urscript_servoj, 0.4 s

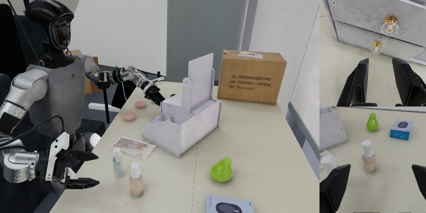R joints 3 -49 -35 -2 38 33 59, 283 -288 144, 81 50 -31, 50 -86 -7, 80. L joints -6 47 21 -10 -42 53 -26, 317 250 60, 79 -32 -52, -25 -95 20, 30. Camera 561 -673 566, -24 85 -48, 96 27 0
servoj([0.0604, -0.8531, -0.6118, -0.0430, 0.6614, 0.5729, 1.0228]) # right
rq_move(0) # right
servoj([-0.0965, 0.8261, 0.3585, -0.1739, -0.7284, 0.9231, -0.4503]) # left
rq_move(159) # left

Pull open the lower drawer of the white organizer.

servoj([-0.2427, 0.7717, 0.2047, 0.0200, -0.6282, 0.8185, -0.4413]) # left
rq_move(161) # left
